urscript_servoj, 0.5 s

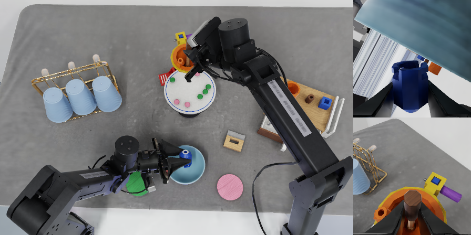R joints 28 110 112 -36 -19 -14, 464 -2 287, 53 64 -55, 78 -63 2, 13. L joints -32 93 22 50 45 166, 225 4 96, 16 -95 -26, 83 28 -48, 34. Camera -2 2 976, 37 3 -93, 2 -100 -2
servoj([0.4925, 1.9184, 1.9555, -0.6261, -0.3288, -0.2504]) # right
rq_move(218) # right
servoj([-0.5671, 1.6246, 0.3867, 0.8723, 0.7911, 2.9029]) # left
rq_move(160) # left

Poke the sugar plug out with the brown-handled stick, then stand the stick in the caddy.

servoj([0.4727, 1.8500, 1.9822, -0.6088, -0.3689, -0.2224]) # right
rq_move(255) # right
rq_move(255) # left
